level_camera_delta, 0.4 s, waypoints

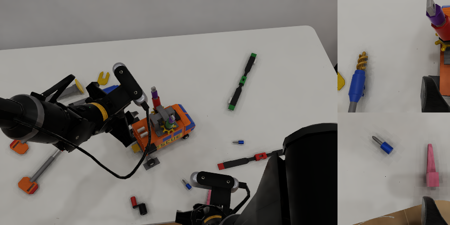R 89 662 145, 5 90 43, 99 2 -16, 27. L -88 561 342, 35 74 57, 57 31 -76, 22. Camera 718, 0 86 51, 100 0 0

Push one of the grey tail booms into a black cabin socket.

R500500500500500500499 L385547529479475518499
